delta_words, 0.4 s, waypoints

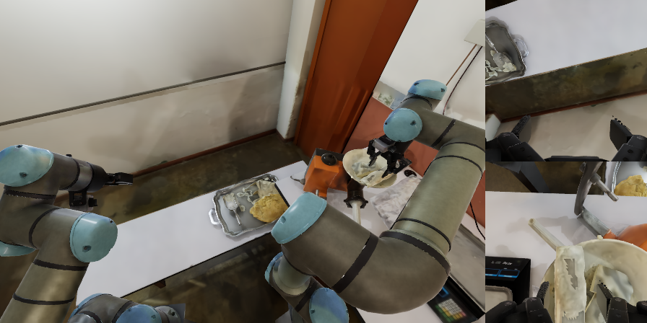R 484 605 477, 2 100 -5, -45 6 89, 55. L -423 544 388, -5 87 49, -100 -1 -10, 87. Camera 1173, -2 76 65, 100 2 0

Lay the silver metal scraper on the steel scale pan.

R left 16 down 26 near 10 tipnear 6 ccw 1 tipright 3 close 1
